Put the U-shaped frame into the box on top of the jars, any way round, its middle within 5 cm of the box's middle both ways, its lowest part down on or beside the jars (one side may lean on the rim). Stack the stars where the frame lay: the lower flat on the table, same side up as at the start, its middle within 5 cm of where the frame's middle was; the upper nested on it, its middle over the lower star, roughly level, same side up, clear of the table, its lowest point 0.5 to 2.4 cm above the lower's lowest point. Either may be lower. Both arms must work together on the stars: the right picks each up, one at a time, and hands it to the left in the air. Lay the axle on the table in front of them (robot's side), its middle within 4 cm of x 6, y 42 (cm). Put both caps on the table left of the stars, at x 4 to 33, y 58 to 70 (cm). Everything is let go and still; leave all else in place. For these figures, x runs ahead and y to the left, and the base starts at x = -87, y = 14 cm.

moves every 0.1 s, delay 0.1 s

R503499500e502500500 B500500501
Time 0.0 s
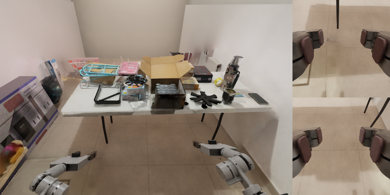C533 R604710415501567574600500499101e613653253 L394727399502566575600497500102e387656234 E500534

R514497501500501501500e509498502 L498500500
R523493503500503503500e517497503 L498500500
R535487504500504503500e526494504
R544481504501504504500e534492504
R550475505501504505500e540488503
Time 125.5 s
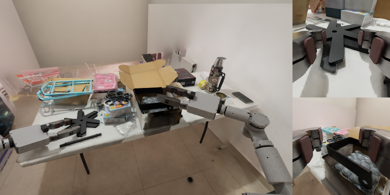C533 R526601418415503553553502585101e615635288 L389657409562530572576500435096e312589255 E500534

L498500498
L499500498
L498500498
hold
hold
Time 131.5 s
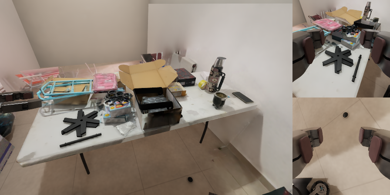C533 R620762337481586548590534473101e672615227 L369593387562529573576500435101e306559225 E500534

R501569405481510497500e479521492
R505586361473514493500e470528489
R496552406483507496500e480518492
R495535418485505496500e482514493
R499536404482507494500e479516492
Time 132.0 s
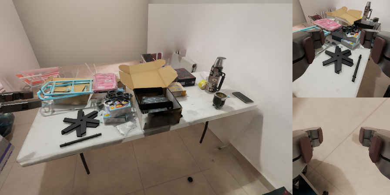C533 R622800281496599514584511447101e659627222 L369593387562529573576500435101e306559225 E500534

R494523429488504497500e484511493
R496507473496501499500e495503497
R499501495
hold
hold
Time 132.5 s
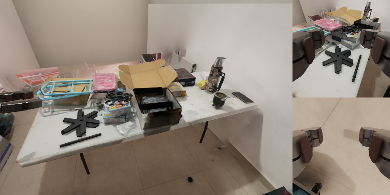C533 R620808258500600500581500441101e654631221 L369593387562529573576500435101e306559225 E500534

hold
B502496506
B504492512
B506489516
B508487520
B509486522
B510486523
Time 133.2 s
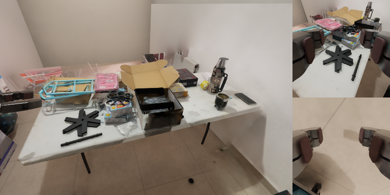C533 R621809259500600499582500443101e655632222 L368594385561529574577500436101e307560222 E500534

B510486523
B510486523
B510487523
B510487523
B510487524
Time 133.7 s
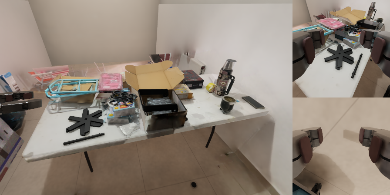C534 R624812257500600499582500442101e658636221 L372597385561529573577500436101e310563222 E500534

B509486524
B509486524
B509486524
B510486523
B510486523
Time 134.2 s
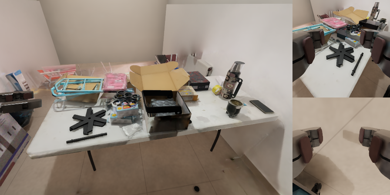C533 R625810258500600499582500442101e660633221 L374595385561529573577500436101e312561223 E500534

B510486523
B510486523
B509486524
B509486524
B509486524
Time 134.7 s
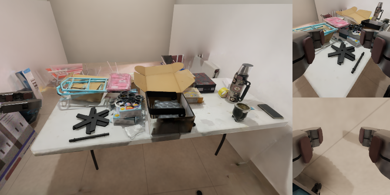C533 R620805260500600499582500442101e654629223 L368591388562529573576500436101e306556226 E500534

B510486524
B510486523
B510486523
B510486523
B509486524
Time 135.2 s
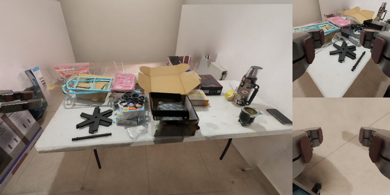C533 R624805262500600499582500443101e659629225 L371591387561529574577500436101e311556224 E500534

B509486524
B509486524
B509486524
B510486524
B510486523
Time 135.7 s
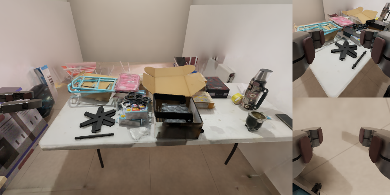C533 R621809257500600499581500441101e655633220 L371595387562529573576500435101e307560225 E500534

B510486523
B509486523
B509486523
B509486524
B509486524
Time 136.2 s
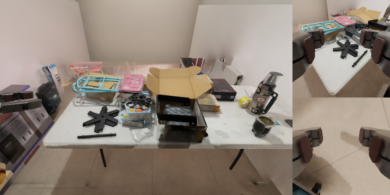C534 R621808255500600499581500441101e655632218 L371593385562529573576500435101e307559223 E500534

B510486524
B510486524
B510486524
B509486523
B509486523
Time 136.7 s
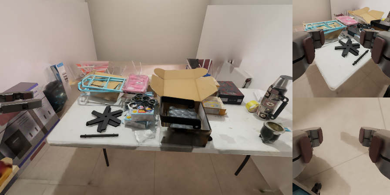C534 R626811254500600499582500443101e660634217 L373596379561529574577500436101e312562216 E500534

B509486523
B509486523
B509486524
B509486524
B509486524
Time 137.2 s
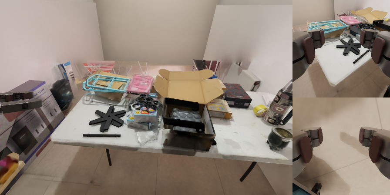C534 R621811261500600499582500443101e656635225 L369596387561529574577500436101e308562224 E500534

B509486524
B509486523
B509486523
B510486523
B510486524
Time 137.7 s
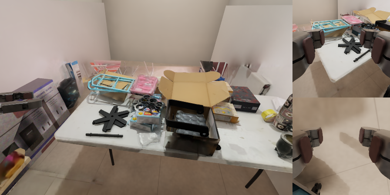C533 R625807258500600499582500442101e660631221 L373592385561529573577500436101e312558222 E500534

B510486524
B509486524
B509486524
B509486523
B509486523
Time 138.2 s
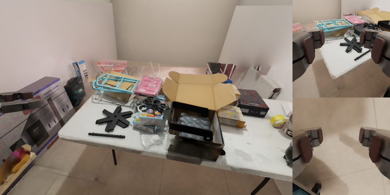C534 R626805259500600499582500443101e660628222 L373590385561529574577500436101e312556222 E500534

B509486523
B509486523
B509485524
B509485524
B509485524
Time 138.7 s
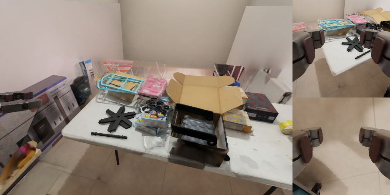C533 R623807256500600499582500443101e657631220 L371593383561529573577500436101e309558220 E500534

B509486524
B509486523
B509486523
B509486524
B509486523
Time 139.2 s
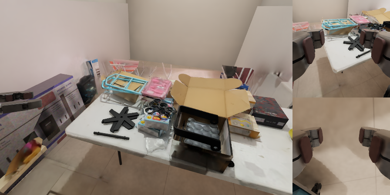C533 R624809257500600499582500442101e658632221 L372594384561529573577500436101e310560221 E500534

B509486524
B509486524
B509486524
B509485523
B509485523
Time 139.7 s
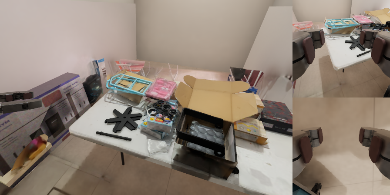C533 R622810258500600499582500443101e656633221 L369595384561529573577500436101e308561221 E500534

B509485524
B509486524
B509486524
B508486524
B508486523
